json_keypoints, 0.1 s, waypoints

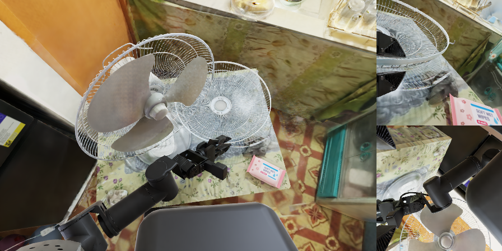R 53 -141 231, 55 81 -20, 67 -29 69, 108. L 386 -138 69, 51 -73 -46, -70 -4 -71, 24. Camera 143 21 898, 35 1 -94, 2 -100 0
{"right": {"points": [-13.6, -238.0, 254.9, 10.3, -122.3, 187.4, 95.6, -159.6, 275.3]}, "left": {"points": [324.5, -50.6, 124.1, 370.2, -138.5, 52.9, 401.2, -136.7, 84.3]}}

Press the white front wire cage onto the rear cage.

{"right": {"points": [-13.7, -237.5, 254.2, 10.5, -121.3, 187.9, 96.2, -160.2, 274.6]}, "left": {"points": [324.9, -51.6, 135.0, 378.5, -139.3, 72.3, 392.6, -138.5, 86.5]}}
